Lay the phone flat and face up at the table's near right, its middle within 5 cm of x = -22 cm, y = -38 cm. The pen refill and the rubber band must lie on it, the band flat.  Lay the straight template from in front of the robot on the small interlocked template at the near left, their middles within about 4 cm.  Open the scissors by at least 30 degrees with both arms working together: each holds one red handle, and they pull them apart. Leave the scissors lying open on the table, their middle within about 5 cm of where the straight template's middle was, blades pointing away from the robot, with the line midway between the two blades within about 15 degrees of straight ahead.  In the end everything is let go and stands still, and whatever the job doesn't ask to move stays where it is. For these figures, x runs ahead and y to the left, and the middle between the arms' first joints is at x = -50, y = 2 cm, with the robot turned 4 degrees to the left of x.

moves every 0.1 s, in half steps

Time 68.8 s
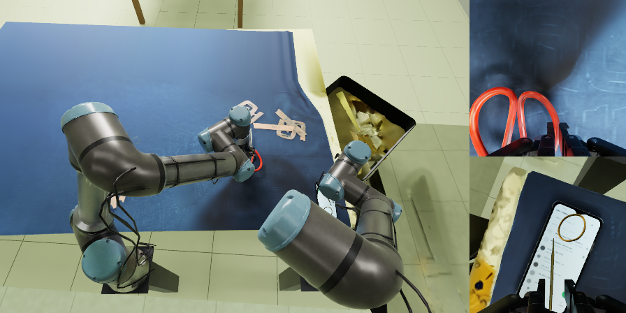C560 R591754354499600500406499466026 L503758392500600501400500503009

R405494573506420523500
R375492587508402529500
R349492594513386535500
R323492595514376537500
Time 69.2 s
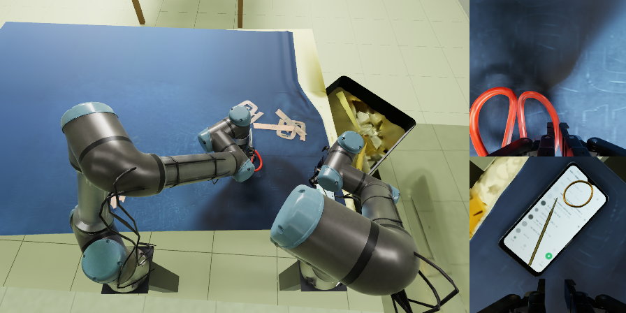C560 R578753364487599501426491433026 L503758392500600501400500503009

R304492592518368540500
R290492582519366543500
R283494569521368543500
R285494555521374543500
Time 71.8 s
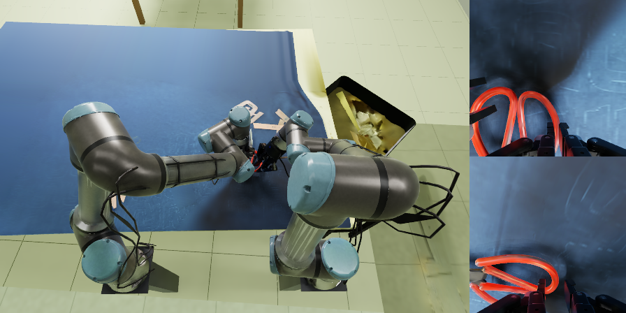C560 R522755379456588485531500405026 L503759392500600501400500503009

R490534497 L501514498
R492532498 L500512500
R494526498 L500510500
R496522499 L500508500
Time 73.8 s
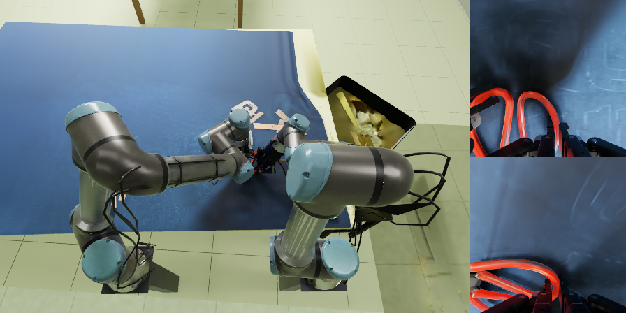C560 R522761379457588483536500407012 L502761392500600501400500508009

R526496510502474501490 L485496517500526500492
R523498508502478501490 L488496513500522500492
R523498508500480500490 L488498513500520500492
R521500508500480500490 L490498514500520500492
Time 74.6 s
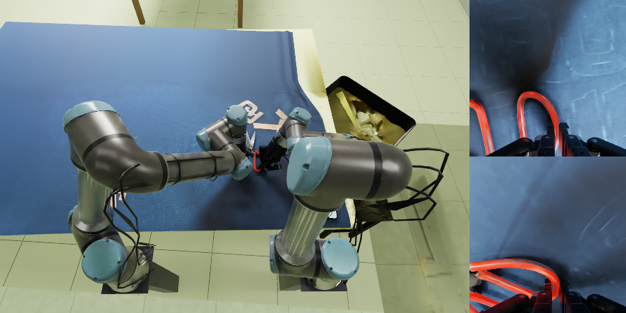C560 R526761381460588476552500415012 L500761394500600500403500525009

R515500506500486500490 L493500510500514500492
R514500508500488500490 L493500510500512500492
R512500508500488500490 L495500509500512500492
R510500507500490500490 L495500509500510500492
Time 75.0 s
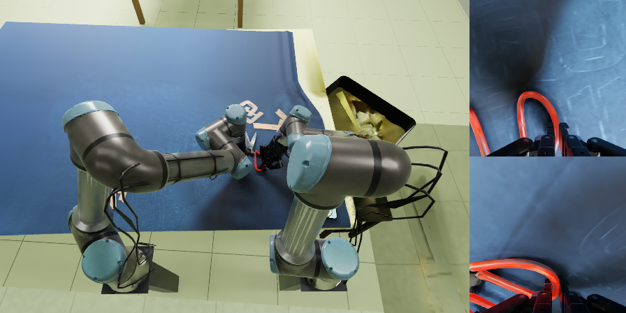C560 R528761381461588473557500418012 L499761395500600500405500530009

R510500507500490500490 L495500509500510500492
R510500507500492500490 L495500509500508500492
R509500507500492500490 L495500509500508500492
R509500505500492500490 L496500507501508498492
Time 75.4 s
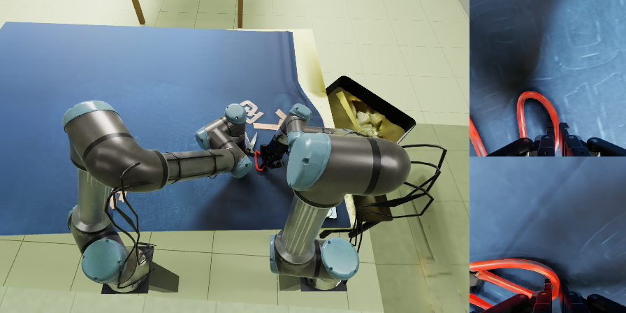C560 R529761382463588472560500420012 L499761396500600500406500534009

R509500505502492501490 L496500507501508498492
R509500505502492501490 L496500507501508498492
R509500505500492500490 L496500507500508500492
R509500505500492500490 L496500507500508500492
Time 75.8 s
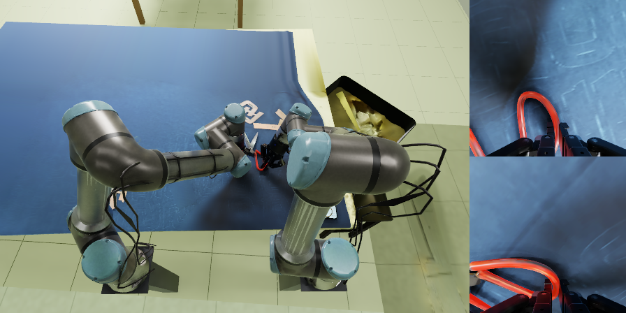C560 R530761382463588471563500422012 L499761397500600500407500537009

R509500507500492500490 L495500509500508500492
R509500507500494500490 L496500507500508500492
R507500506 L496500507
R505500504 L496500505
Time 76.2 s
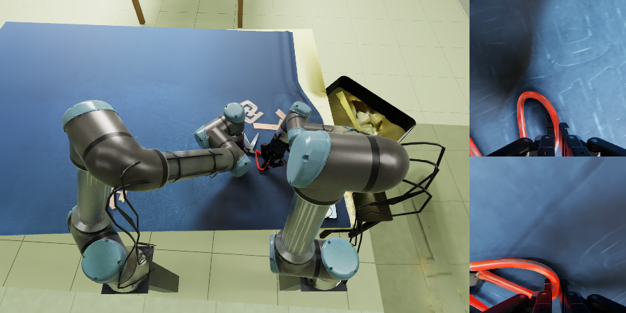C560 R530761383464588470565500424012 L498761397500600500408500540009

R503500503 L497498503
L499498504
hold
hold
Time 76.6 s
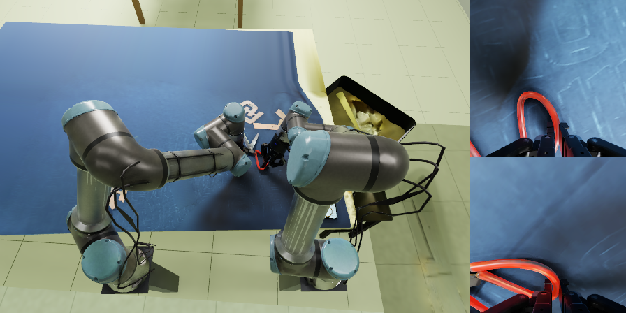C560 R531761383464588470565500424012 L498761397500600500409500541009

hold
hold
hold
R501502498500500500514 L500500500500498500514
R499502498500500500510 L500502500500500500514
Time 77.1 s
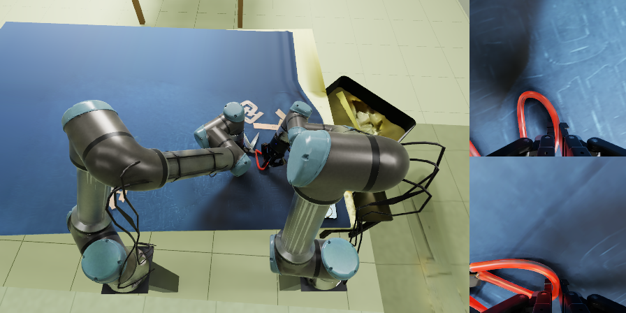C560 R531761383464588470565500424012 L498761398500600500409500541009

R499500498500500500510 L500500500500500500514
R499498498500500500510 L500498500500500500514
R499484498500500500508 L500484500500500500511
R498468499 L500468500
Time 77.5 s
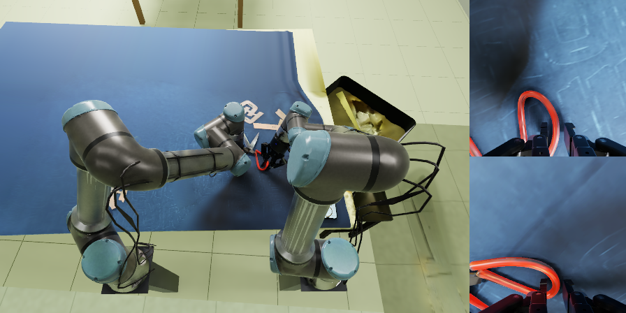C560 R531761383464588470565500424022 L498761398500600500409500541023

R511438499 L487438501
R523412500 L477412502
R550386500500500500540 L449386502500500500540
R575366498500500500540 L426366504500500500540
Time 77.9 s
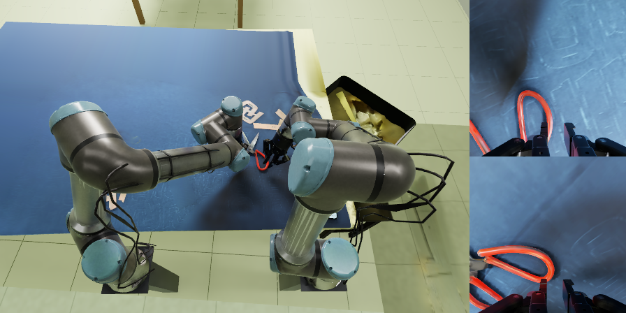C560 R534752383464588470565500424022 L495752398500600500408500540023

R585366495500500500540 L415366505502500501540
R589370494500500500540 L411370506502500501540
R568404496502500501540 L432404504502500499540
R545434496502500501540 L454436501500500500539
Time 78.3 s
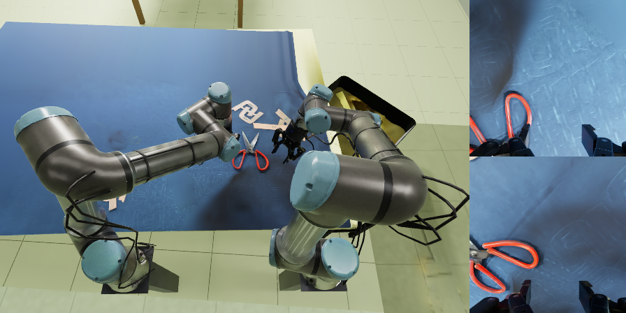C560 R543739382464588469565500424059 L486738398500600500408500540063

R525462499502500501528 L475464501500500500525
R513480499500498500526 L486482498500502500525
R506488500500498500520 L494490498500502500520
R502494501500498500509 L498494499501502498507
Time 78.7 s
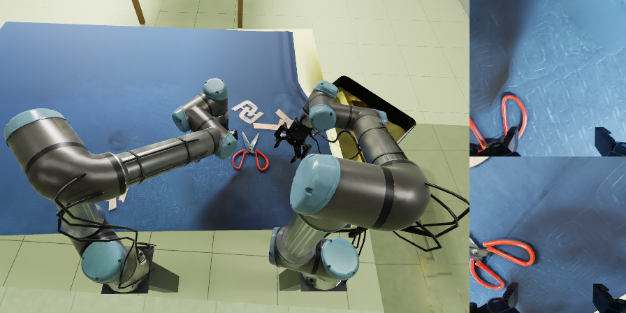C560 R546734382464588470565500424087 L483734399500600500408500540088

R500496500
hold
hold
hold
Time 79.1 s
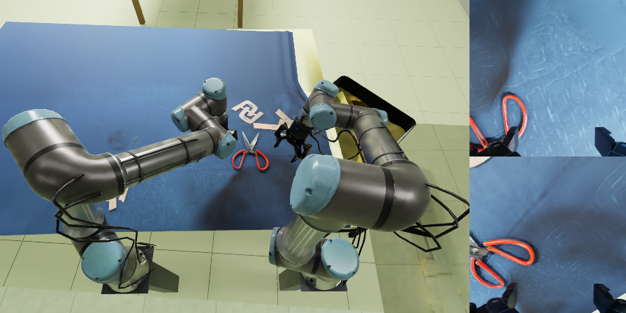C560 R546734382465588469565500424087 L483733399501600501409500541088

hold
hold
hold
hold
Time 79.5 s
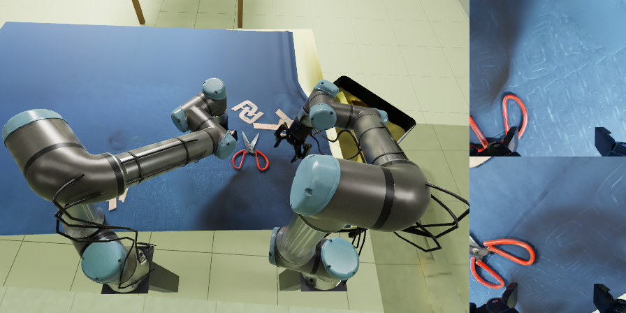C560 R546734382465588470565500424087 L483733398501600501409500541088

hold
hold
hold
hold
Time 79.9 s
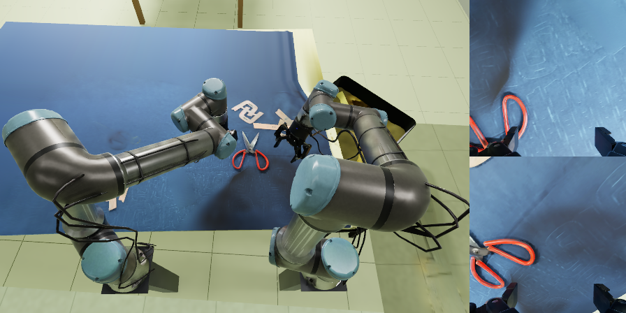C560 R546734382465588470565500424087 L483733398501600500409500541088

hold
hold
hold
hold
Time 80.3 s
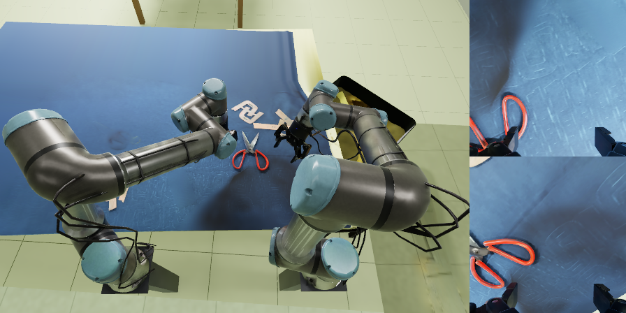C560 R546734382465588470565500424087 L483734398501600500409500541088

done
